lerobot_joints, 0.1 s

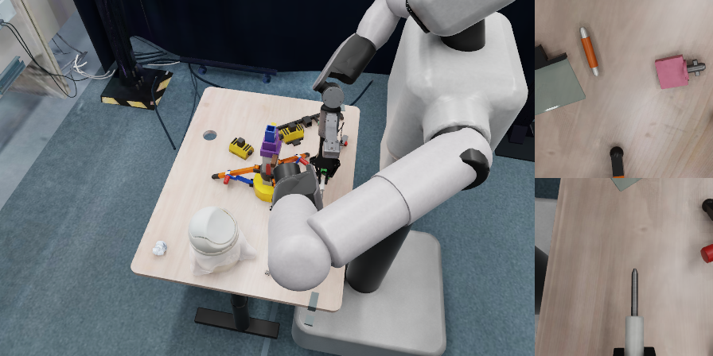R joints 27 60 -80 -114 11 26 31, 195 -77 96, -5 50 -86, 100 8 -1, 12. L joints -83 43 126 -113 101 -40 -10, 275 102 132, 6 -25 -97, 93 35 -4, 22. Camera 214 696 1121, 11 -59 -80, -98 -19 0
{"right_j1.pos": 27.3, "right_j2.pos": 59.5, "right_j3.pos": -80.1, "right_j4.pos": -114.2, "right_j5.pos": 11.1, "right_j6.pos": 26.2, "right_j7.pos": 31.1, "right_grip.pos": 17, "left_j1.pos": -82.7, "left_j2.pos": 42.8, "left_j3.pos": 126.2, "left_j4.pos": -112.8, "left_j5.pos": 101.1, "left_j6.pos": -40.4, "left_j7.pos": -9.9, "left_grip.pos": 31}

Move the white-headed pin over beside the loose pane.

{"right_j1.pos": 28.0, "right_j2.pos": 53.4, "right_j3.pos": -82.1, "right_j4.pos": -110.7, "right_j5.pos": 7.8, "right_j6.pos": 26.8, "right_j7.pos": 32.3, "right_grip.pos": 1, "left_j1.pos": -82.7, "left_j2.pos": 42.8, "left_j3.pos": 126.1, "left_j4.pos": -112.9, "left_j5.pos": 101.1, "left_j6.pos": -40.4, "left_j7.pos": -9.9, "left_grip.pos": 16}
